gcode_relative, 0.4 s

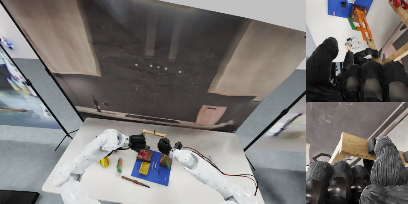R 478 -107 369, 81 -18 -56, -23 -97 -2, 18, tips -2 -125 182, -7 -162 181, -4 -125 121, 9 -127 110, 20 -126 101. L 362 34 421, -31 -28 -91, 62 -79 3, 25, tips 3 123 185, -2 165 184, 1 125 124, 13 124 111, 23 124 101. Camera -57 -39 1274, 71 3 -71, 5 -100 1

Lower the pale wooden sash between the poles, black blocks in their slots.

T1 G91 G1 X-0.1 Y0.0 Z-10.1 A0.0 B0.0 C0.0 S0.0
T2 G91 G1 X0.0 Y0.0 Z0.0 A0.0 B0.0 C0.0 S28.5
